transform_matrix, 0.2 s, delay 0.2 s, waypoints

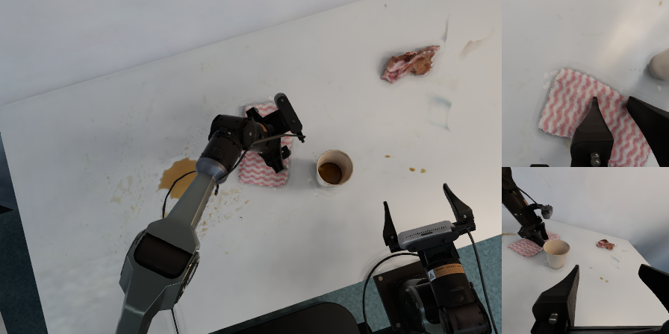R 172 -318 155, 93 -13 -33, -3 -96 29, 100. L 380 -135 23, 3 -47 -88, -99 -14 4, 45. Camera 108 12 1010, 24 -7 -97, -28 -96 0
right matrix: 0.356 -0.025 0.934 0.172 0.267 -0.955 -0.128 -0.318 0.896 0.295 -0.334 0.155; gripper: 0.100
left matrix: 0.141 -0.989 0.035 0.380 -0.870 -0.140 -0.473 -0.135 0.473 0.036 -0.880 0.023; gripper: 0.045

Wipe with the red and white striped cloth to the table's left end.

left matrix: 0.137 -0.989 0.050 0.384 -0.868 -0.144 -0.476 -0.135 0.478 0.022 -0.878 0.014; gripper: 0.044
